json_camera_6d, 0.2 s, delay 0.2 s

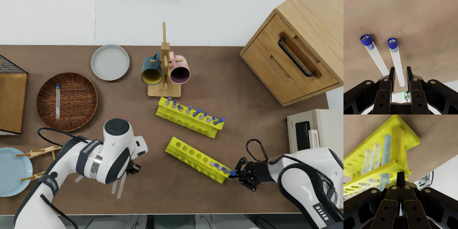R 242 248 769, -64 34 69, 34 93 -15, 0. L -197 241 815, -13 60 79, 94 33 -10, 22. Camera 897, 2 -16 -99
{"right": {"position": [0.242, 0.248, 0.769], "rotation": [0.694, -0.136, 0.707, 0.337, 0.929, -0.153], "gripper": 0.000}, "left": {"position": [-0.197, 0.241, 0.815], "rotation": [0.325, -0.725, 0.607, 0.937, 0.332, -0.105], "gripper": 0.022}}

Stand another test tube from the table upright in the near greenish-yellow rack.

{"right": {"position": [0.244, 0.256, 0.780], "rotation": [0.698, -0.144, 0.701, 0.344, 0.927, -0.152], "gripper": 0.000}, "left": {"position": [-0.201, 0.242, 0.817], "rotation": [0.189, -0.713, 0.675, 0.970, 0.243, -0.015], "gripper": 0.022}}
